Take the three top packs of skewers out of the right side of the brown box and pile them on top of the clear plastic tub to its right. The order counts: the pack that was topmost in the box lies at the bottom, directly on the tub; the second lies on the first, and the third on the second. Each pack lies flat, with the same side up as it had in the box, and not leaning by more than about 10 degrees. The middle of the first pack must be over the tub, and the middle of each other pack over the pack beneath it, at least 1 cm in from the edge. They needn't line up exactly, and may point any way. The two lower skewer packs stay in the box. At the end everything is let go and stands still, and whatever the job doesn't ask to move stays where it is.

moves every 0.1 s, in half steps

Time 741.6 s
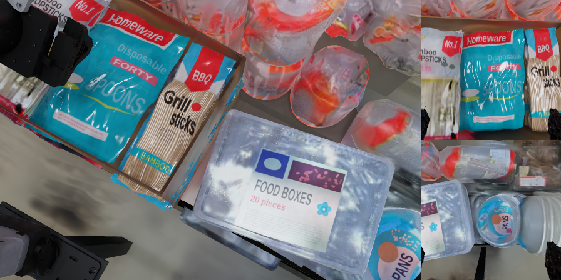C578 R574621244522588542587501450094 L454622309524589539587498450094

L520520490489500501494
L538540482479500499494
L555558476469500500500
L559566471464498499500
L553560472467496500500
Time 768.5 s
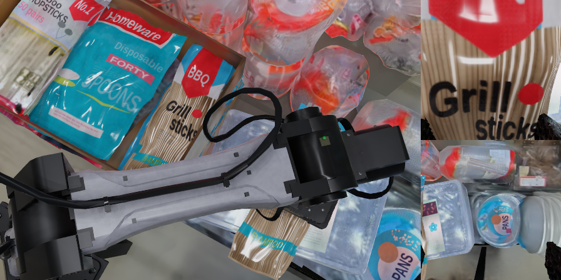C578 R574621244522588542587501450094 L527667265506600494589492455071

L520550506
L520554504504498505500
L515550504503498505500
L514544506503498505500
L512540507
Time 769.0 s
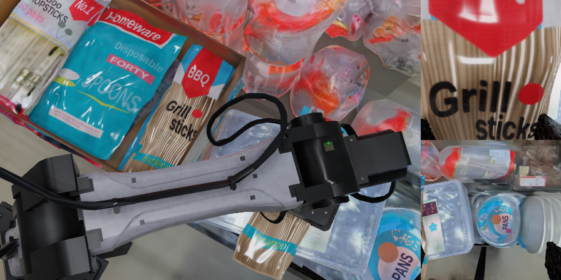C578 R574621244522588542587501450094 L529669264506600495589492455071

L511538508
L511538508
L511538508
L508532507
L504520505
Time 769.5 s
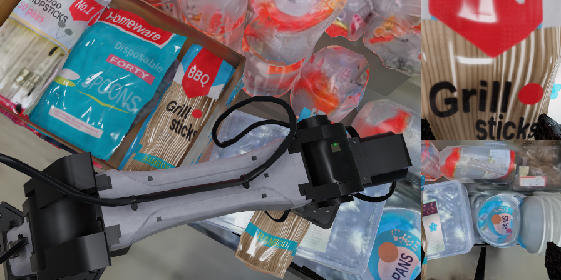C578 R574621244522588542587501450094 L530673265504600495589494456071

L501506502
hold
hold
hold
hold
L499496498500500500518
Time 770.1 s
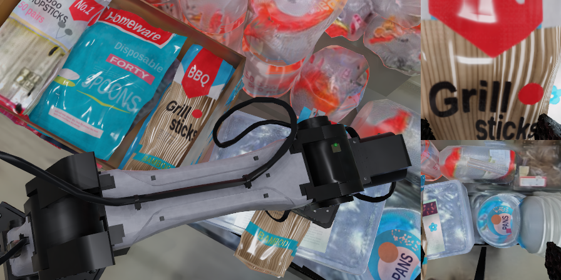C578 R574621244522588542587501450094 L530674265504600496590494456074

L499496498500500500518
L495464503499500498512
L488434508
L466422521497500495500
L443420534497500493500
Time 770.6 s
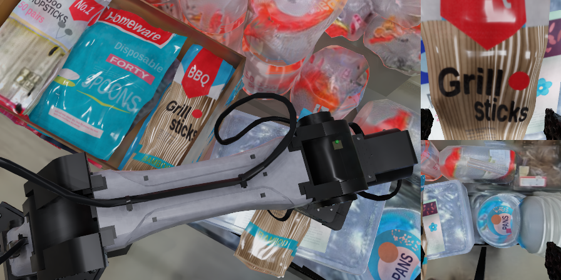C578 R574621244522588542587501450094 L530669266506600496590493456088

L420428541494502492500
L432442530493502495500
L434450525491506491500
L433460523491508491500
L420462527489508490500
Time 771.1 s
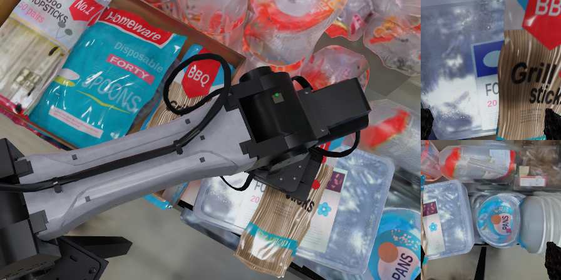C578 R574621244522588542587501450094 L518662274508600495590491458088

L442460523491506486500
L443464525492508484500
L440474522490510485500
L430478529490510483500
L452476525494508483500
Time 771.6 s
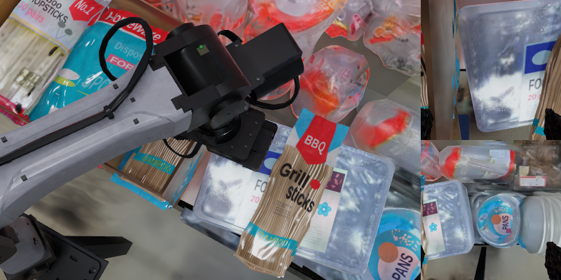C578 R574621244522588542587501450094 L503660283512599491591486460088

L455478526496510482500
L453484527495510480500
L443490530495510480500
L453486527498508481500
L467484518499510480500
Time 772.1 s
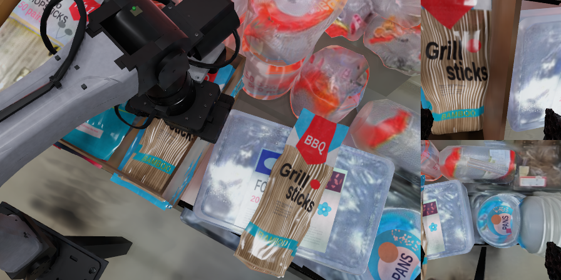C578 R574621244522588542587501450094 L491661291516598488590481462088

L475486512499512480500
L477490511498510483500
L477488513498508483500
L485486510501508484500
L488484503501508484500
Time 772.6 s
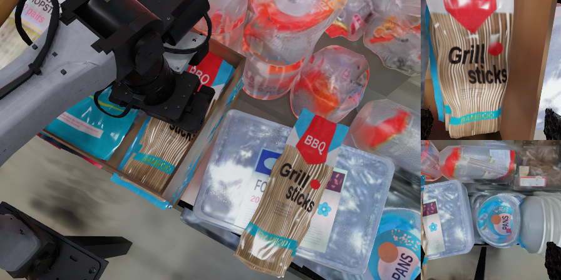C578 R574621244522588542587501450094 L485663294518597486589478460088

L490484503501506484500
L491482504501506484500
L491484504500506487500
L493484503500506487500
L496484500500504487500
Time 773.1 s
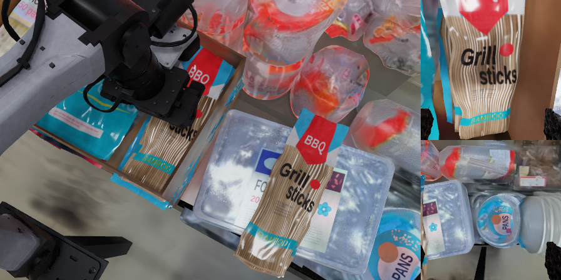C578 R574621244522588542587501450094 L482663296519597486588476459088

L500484496500504487500
L504482494501504488500
L506480495501504488500
L506478495501504488500
L506478495501504488500
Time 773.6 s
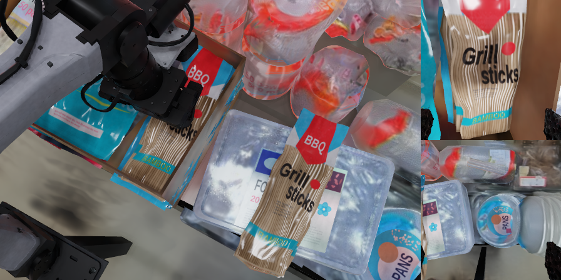C578 R574621244522588542587501450094 L482663295521597485587475458088

L505480497501502488500
L502486499501502493500
L502494499
hold
hold
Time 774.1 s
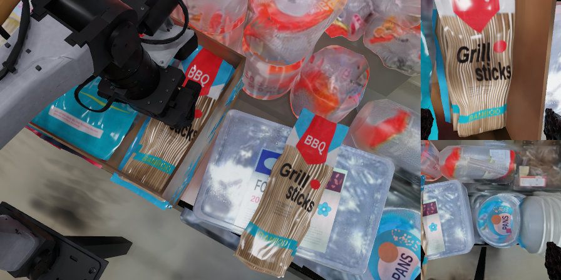C578 R574621244522588542587501450094 L483661295524596486586472457088

hold
hold
L506528499
L514554498
L518578496
L521584497
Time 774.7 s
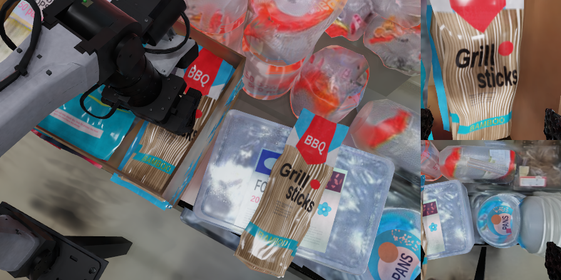C578 R574621244522588542587501450094 L483668294524596485586472457088

L521578503
L520572508
L514556511
L511554508
L509552505
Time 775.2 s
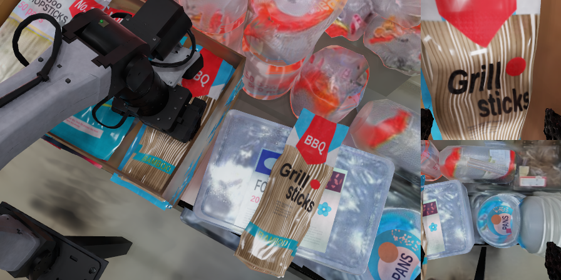C578 R574621244522588542587501450094 L484676294525596486585471456088

L505552502
L504548500497496504500
L498536501501496511500
L492528502502496519500
L484522503507496528500
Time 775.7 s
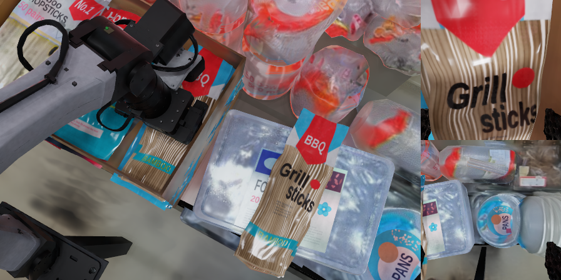C578 R574621244522588542587501450094 L485679294524596489585473455088

L479516508510496535500
L482514509508496531500
L487516504503494525500
L489518501500494518500
L493518499498494514500
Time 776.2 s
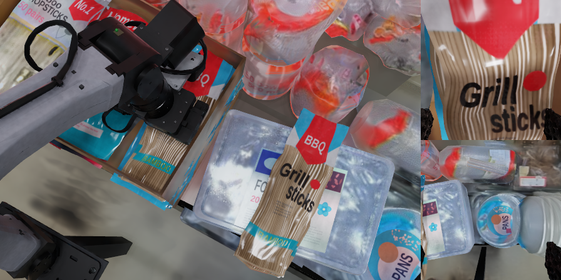C578 R574621244522588542587501450094 L483679296516599494587483454088

L495518498497496512500
L495516498496496511500
L496514497497496508500
L496514497499496507500
L496514497498496505500
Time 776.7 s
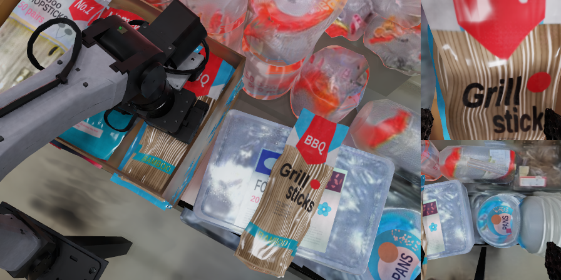C578 R574621244522588542587501450094 L483679296513599493588485455088

L499514498498496505500
L499514498498498505500
L499514498498498505500
L499514498
L499514498
L499514498
L499514498
L499502498498498501500
L501490497496498497500
L506494495493500490500
L512496492490500483500
L518500491486502476500
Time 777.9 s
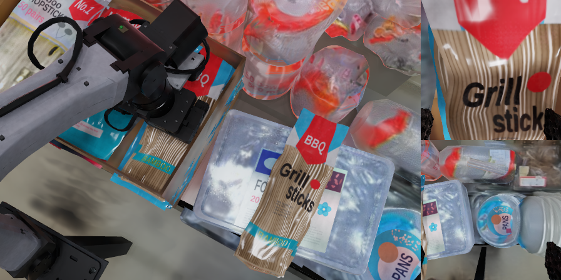C578 R574621244522588542587501450094 L483679296514599492588484455088

L524504486483502468500
L523504487485504474500
L517510490490504478500
L514512491492504484500
L511516490493504486500
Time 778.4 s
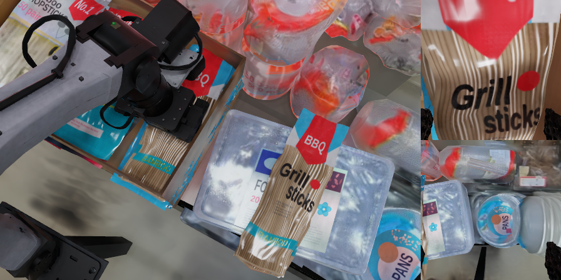C578 R574621244522588542587501450094 L484679295521597487587475457088

L509520491495504489500
L507524492495502489500
L505526493494502492500
L505524493494502492500
L505522493494502492500
